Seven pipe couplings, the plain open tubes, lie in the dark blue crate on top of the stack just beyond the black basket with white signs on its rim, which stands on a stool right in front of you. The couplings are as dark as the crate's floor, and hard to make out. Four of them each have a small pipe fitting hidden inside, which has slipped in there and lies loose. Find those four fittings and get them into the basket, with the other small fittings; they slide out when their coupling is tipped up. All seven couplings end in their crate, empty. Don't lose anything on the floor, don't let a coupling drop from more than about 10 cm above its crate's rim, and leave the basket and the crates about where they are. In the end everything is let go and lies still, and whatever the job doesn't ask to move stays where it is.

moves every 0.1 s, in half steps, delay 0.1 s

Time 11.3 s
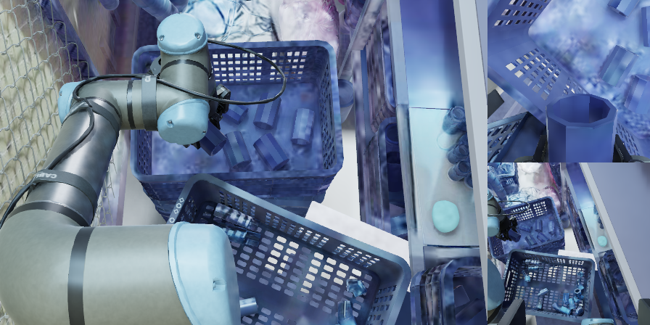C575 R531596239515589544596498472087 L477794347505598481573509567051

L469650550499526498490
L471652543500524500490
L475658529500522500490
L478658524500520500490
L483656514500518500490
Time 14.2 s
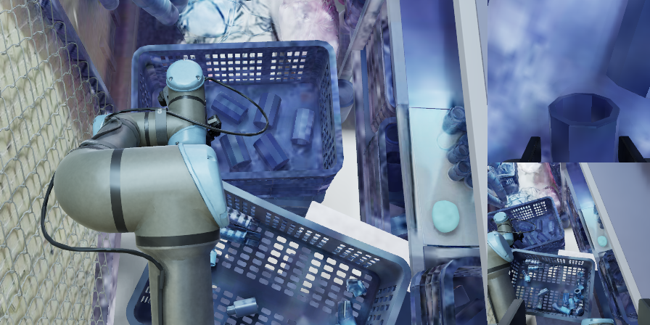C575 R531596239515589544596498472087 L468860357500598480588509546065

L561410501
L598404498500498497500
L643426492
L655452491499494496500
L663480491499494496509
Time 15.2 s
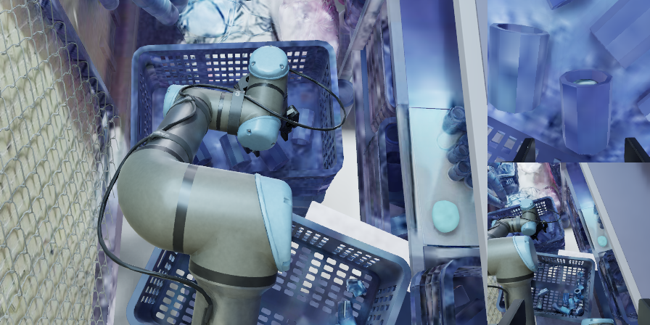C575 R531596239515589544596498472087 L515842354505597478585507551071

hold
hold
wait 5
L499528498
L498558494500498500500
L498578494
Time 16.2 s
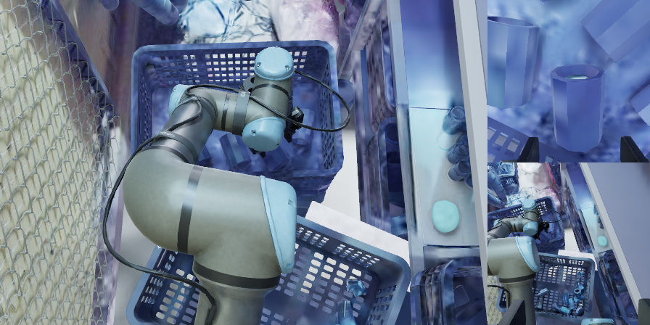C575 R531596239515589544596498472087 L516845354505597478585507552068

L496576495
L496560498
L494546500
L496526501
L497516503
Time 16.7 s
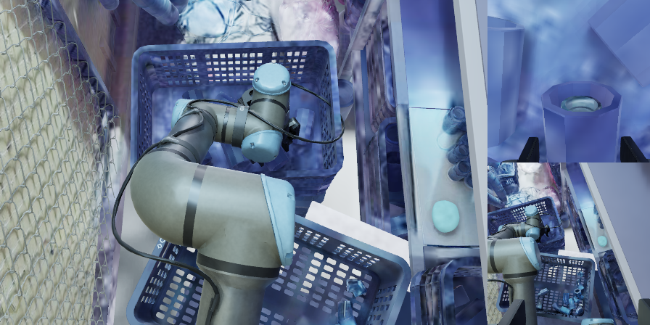C575 R531596239515589544596498472087 L516859353505597478585507553068

L498504501502498499460
L498498501502498499460
L500498500500498500460
L500496503500500500460
L500496506500500500460
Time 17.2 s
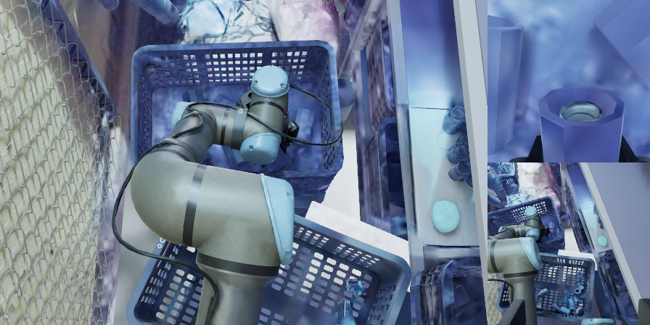C575 R531596239515589544596498472087 L516860353505598479584507553057

L500498500500500500460
hold
hold
hold
L500476503
L501454504
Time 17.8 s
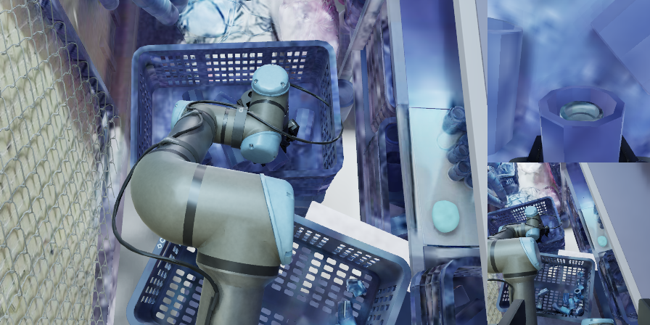C575 R531596239515589544596498472087 L516860353505597478584507553057

L502410506500498500490
L504382505500496500490
L506354500502488499490
L505346496502482499490
L505344485502476499490
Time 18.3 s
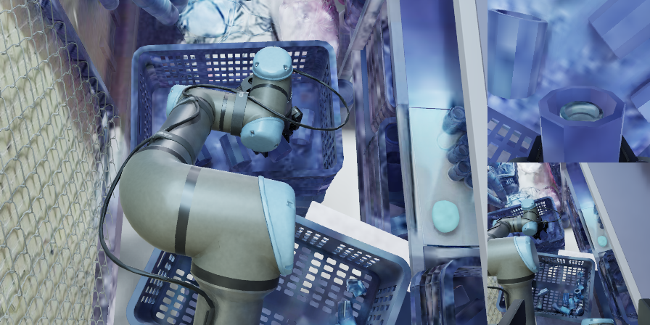C575 R531596239515589544596498472087 L517834353507598479581507558057

L503344476500474500490
L506350458500470500490
L509352448500468500490
L511362430500466500490
L514368420500466500490
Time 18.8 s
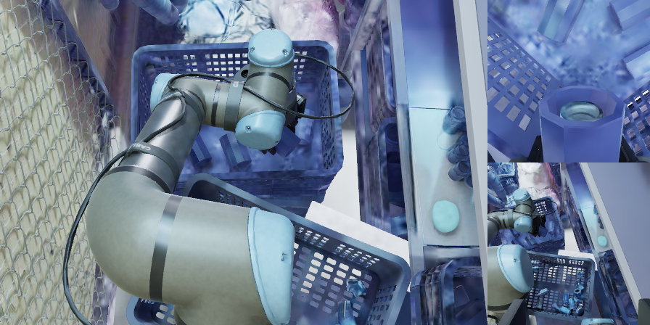C575 R531596239515589544596498472087 L518803344511598481567507574057

L517380402500466500490
L519388395502464499490
L521404383502464499490
L521412377500464500490
L525432366500466500490
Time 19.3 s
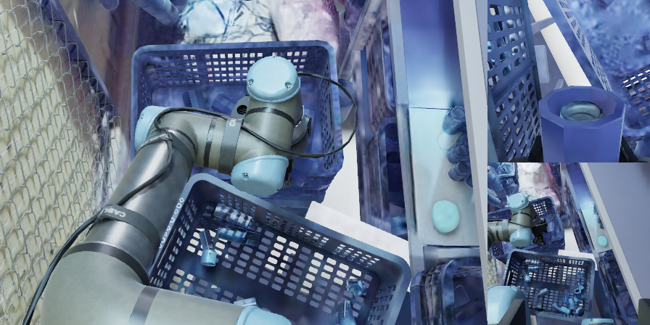C575 R531596239515589544596498472087 L522776318516598485541507591057

L526446360500466500490
L528478353502466499490
L526496352500468500490
L526538360500470500490
L523566373500472500490
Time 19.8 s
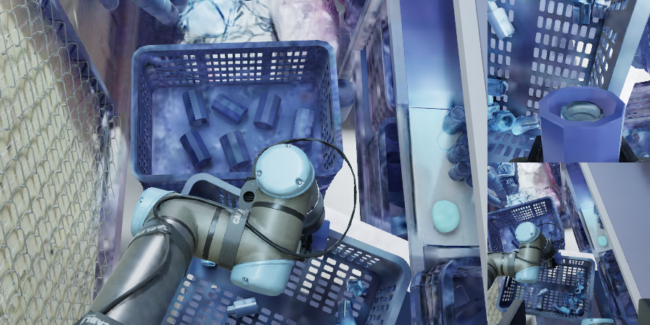C575 R531596239515589544596498472087 L527771288519598489519507598057

L520606399499474490490
L515624422499478483490
L511626454498484457490
L508616472498490436490
L507578489498496415490
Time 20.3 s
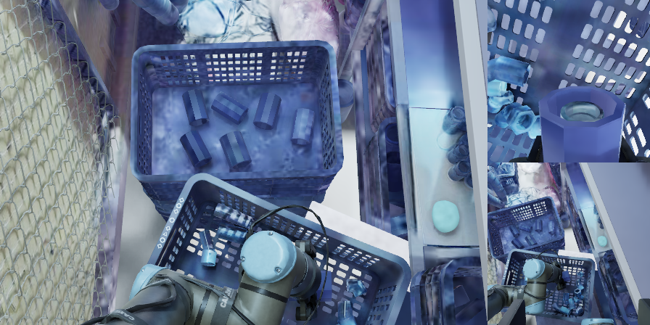C575 R531596239515589544596498472087 L531795269537593493503506600057

L506550495499498409490
L504518499499500422490
L503508500501498439490
L502498499500500469490
L500500503500500487490
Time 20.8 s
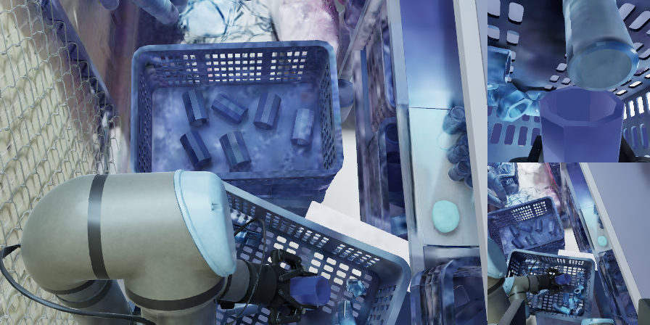C575 R531596239515589544596498472087 L533804268582556493505505600057

hold
hold
hold
hold
L513474502501500504490
L525452502501500510490
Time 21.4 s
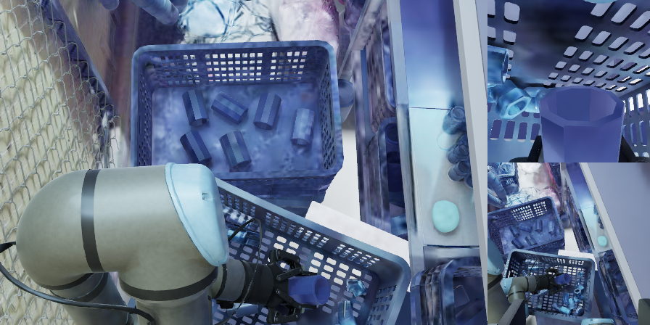C575 R531596239515589544596498472087 L533803268584554493505505600057

L523416509501504536490
L510402515501508557490
L493392532504512576490
L482404541505512580490
L472412563508516577490
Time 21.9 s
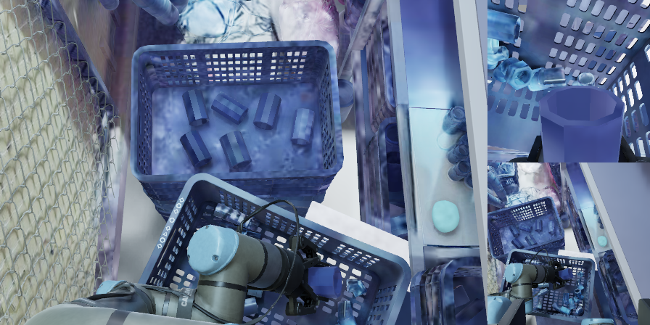C575 R531596239515589544596498472087 L535785272557581490508507599057

L465418577508518572490
L461436609506524545490
L460452626504526523490
L463488642501530504490
L465510645500532503490
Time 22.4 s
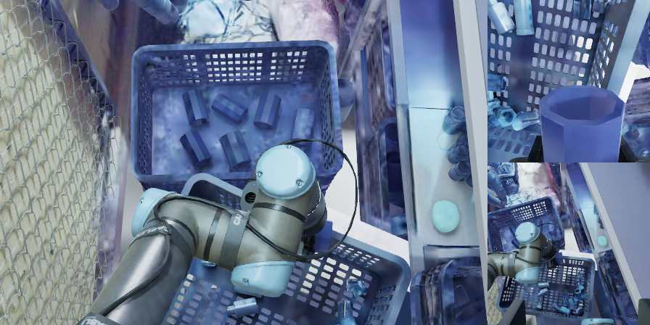C575 R531596239515589544596498472087 L526769297519597488525507597057

L471542642500534500490
L473556638500534500490
L477578627500534500490
L477588622498534501490
L478606607498534501490
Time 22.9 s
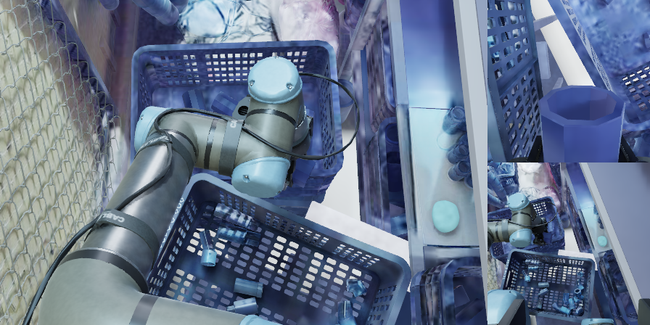C575 R531596239515589544596498472087 L521780326515598484548506587057

L480612601500534500490
L483626585500534500490
L485630578500534500490
L488642563500530500490
L488644554500530500490
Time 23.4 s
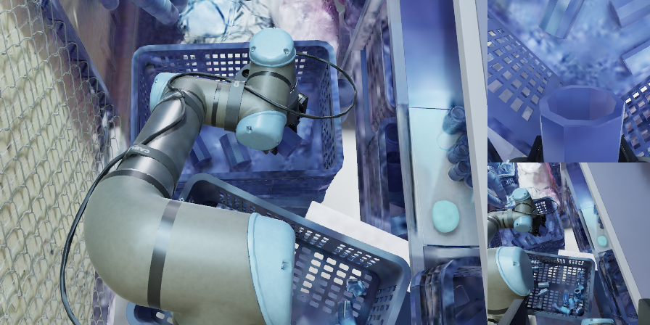C575 R531596239515589544596498472087 L518806347510598481570507571057

L490652535500526500490
L492654525500526500490
L494652508498520501490
L495644504498518501490
L497618497500510500490
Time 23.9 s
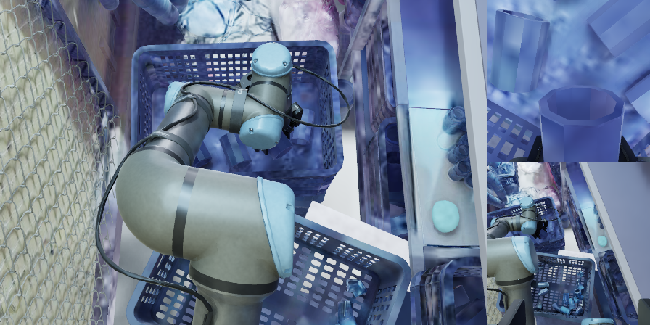C575 R531596239515589544596498472087 L516840354506598479583507556057

L496596495
L496564495
L497550497
L496532498
L496526498
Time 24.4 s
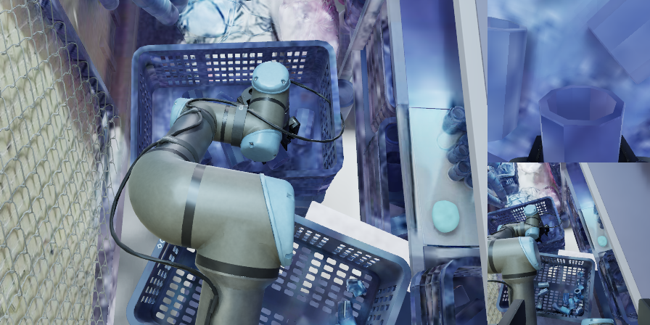C575 R531596239515589544596498472087 L516858353506598479584506553057

L496514498498500501514
L499510498498500501511
L499506498500500500511
L500506497
L500506497
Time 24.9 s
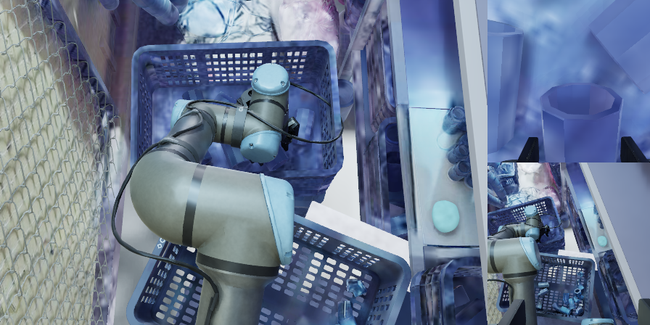C575 R531596239515589544596498472087 L516859353505598479584507553069

L497504497
L497504497
L499504498
hold
hold
L499504496
L499504496
L497502497
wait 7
L500474506
L498448513
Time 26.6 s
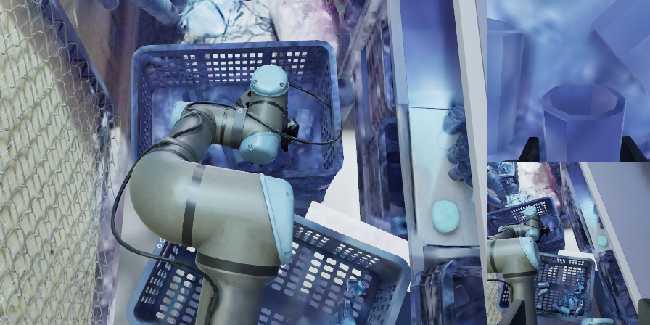C575 R531596239515589544596498472087 L515859353506598479584507553068

L482434531498522501500
L466442547500544503500
L459462551503572503500
L464476544505586503500
L467486538505596503500
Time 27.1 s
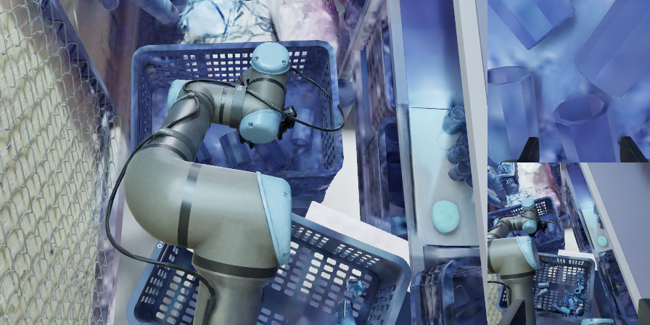C575 R531596239515589544596498472087 L510849360498598479596508525068

L470490533505598503500
L471494530505596503500
L472494529507596502500
L473490530506596500500
L473490530507596499500
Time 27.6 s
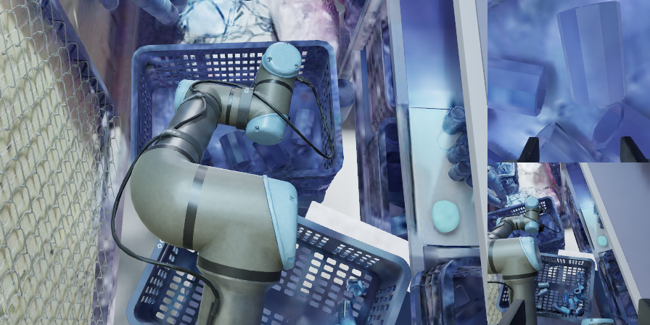C575 R531596239515589544596498472087 L502847368484598491587510451068

L473490530506596498500
L471490530506596498500
L472490529506596498500
L472490529506596498500
L474490528505596496500
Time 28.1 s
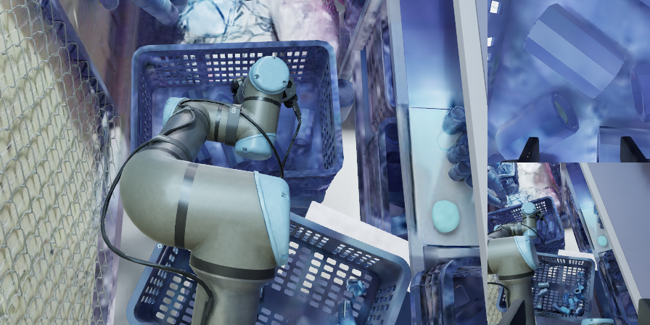C575 R531596239515589544596498472087 L496846374486599508529512405068

L474488528503596495500
L477490525502590493500
L477490525503586495500
L484492519502566496500
L488492513500552497500
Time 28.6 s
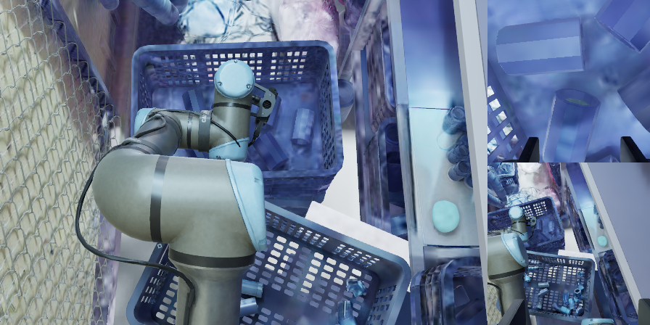C575 R531596239515589544596498472087 L490844380501599517454515412068

L495494507499524498500
L497494505500510500500
L500496503
L500496503
L503496503
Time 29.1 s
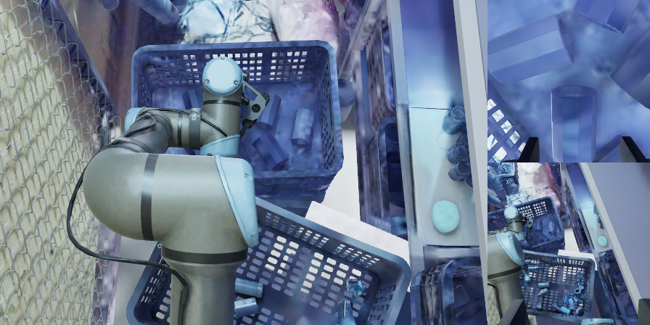C575 R531596239515589544596498472087 L489844381503599516446515417068

L503496503
L501496502
L501496502
L501496502
L501498502
L501498502
L501498502
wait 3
L505526509
L509554513
L510580512
L509580508
L507566505
L505552503
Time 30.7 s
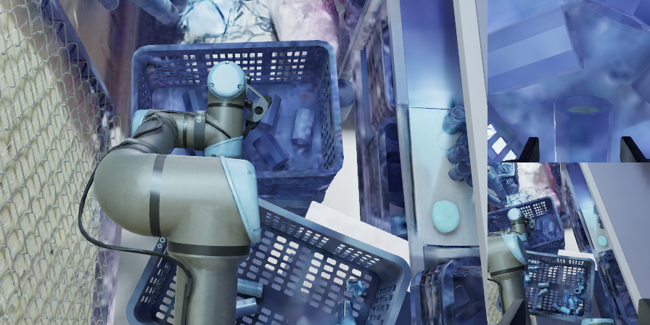C575 R531596239515589544596498472087 L491855384503599516446515417068

L503532500
L502520499
L500508497500502500460
L499506496500502500460
L499504496500502500460
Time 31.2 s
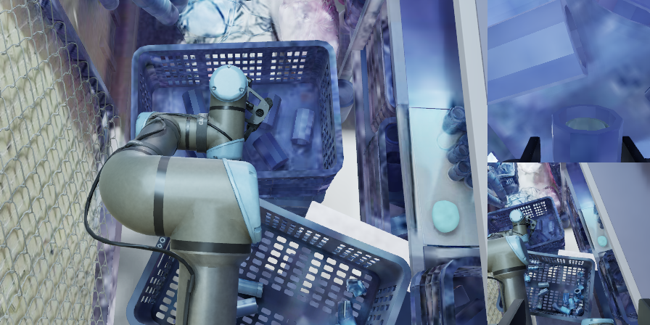C575 R531596239515589544596498472087 L492860384503599517445516418052

L499504496500500500460
L499504496499500498460
L499504496499500498460
L499504496
L499504496
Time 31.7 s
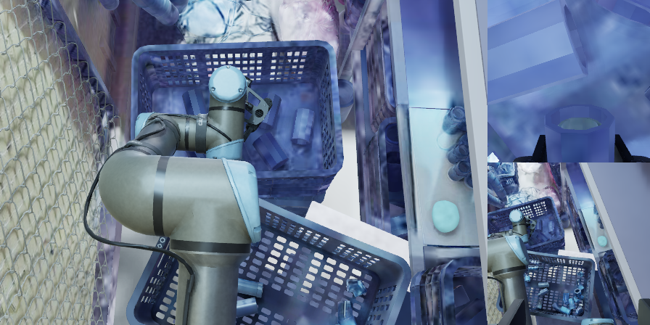C575 R531596239515589544596498472087 L492860384503598517445516418052

L499504496
L499504496
L496484493
L497462490
L494420487
L494392487
L495366475
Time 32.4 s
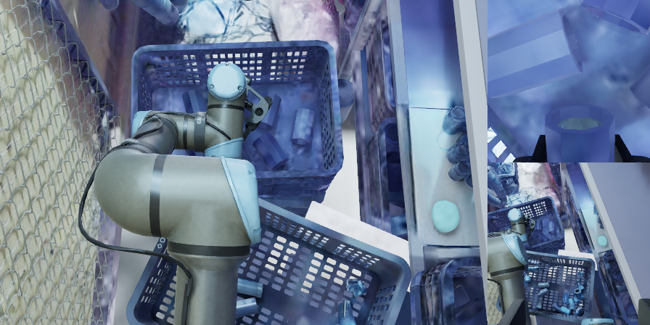C575 R531596239515589544596498472087 L491851382504599516445516418052

L498358470500498500490
L502356456
L505358451
L511364436
L511366430500498500490
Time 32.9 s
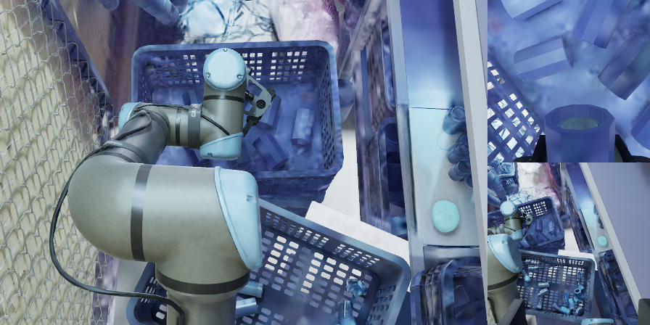C575 R531596239515589544596498472087 L491819374503599516446516417052

L514374417
L513378410
L517386399498498501490
L517392394
L519404387
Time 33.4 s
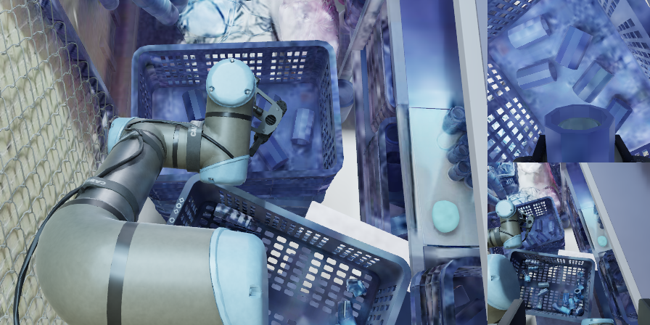C575 R531596239515589544596498472087 L495788352503599516447515416052

L520410381500498500490
L520422373
L521428367
L520448360500498500490
L522460358
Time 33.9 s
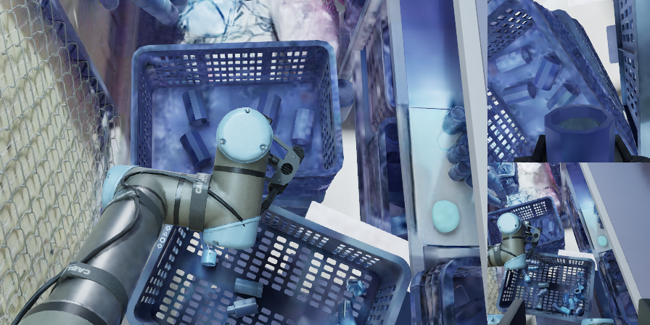C575 R531596239515589544596498472087 L500770323502599516448515416052

L523492354
L523510354
L519556368500498500490
L517582381
L511618414505498509490
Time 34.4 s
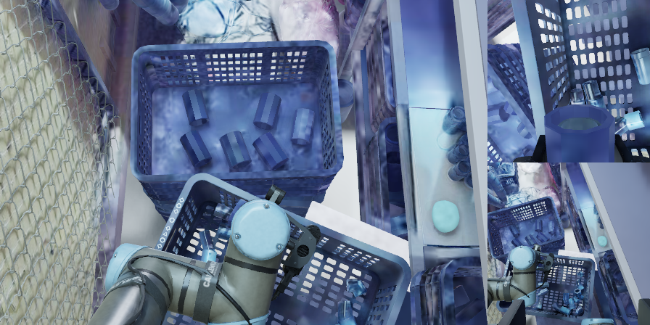C575 R531596239515589544596498472087 L505776292502599517449516415052

L507632434509498516490
L500628466524498540490
L498612479532500557490
L498574494542500574490
L493548498543500576490
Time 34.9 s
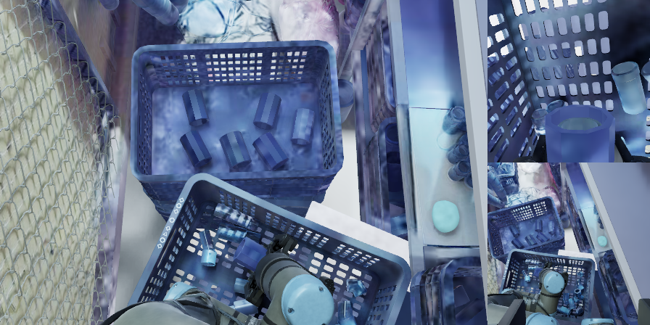C575 R531596239515589544596498472087 L505802283471589535445514418052

L496518501539500564490
L494510500530500551490
L497504500515500527490
L499504498505500512490
hold
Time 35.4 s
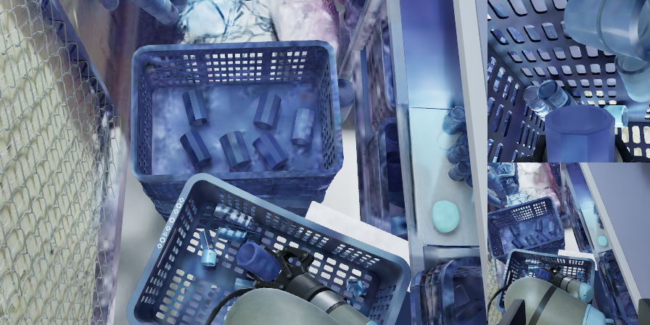C575 R531596239515589544596498472087 L505804283444565551440511420052

hold
hold
hold
hold
hold
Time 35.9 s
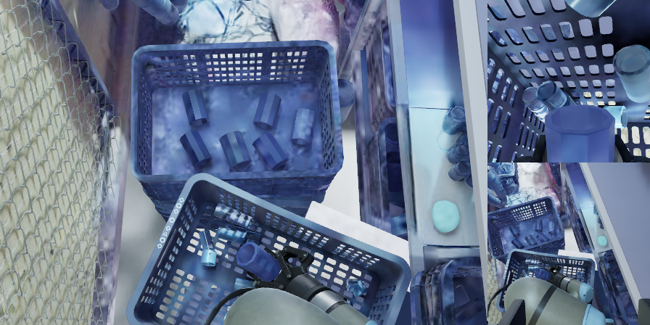C575 R531596239515589544596498472087 L504804283444565551440511420052

L488476508498500494490
L476452515495500491490
L477414522481500469490
L488398523471500451490
L501388528460500431490
L506398532459502430490
